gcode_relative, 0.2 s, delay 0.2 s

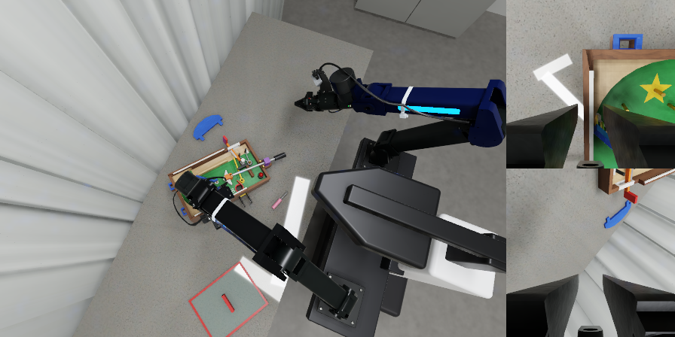R 327 -284 218, 77 1 -64, 51 59 62, 28. L 493 166 104, 13 16 -98, 80 -60 1, 26. Camera 303 190 962, 11 -26 -96, -92 -39 0

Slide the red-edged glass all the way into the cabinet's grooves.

T1 G91 G1 X0.0 Y0.0 Z0.0 A0.0 B0.0 C0.0 S27.7
T2 G91 G1 X-0.3 Y0.3 Z0.0 A-0.1 B0.2 C0.1 S0.0
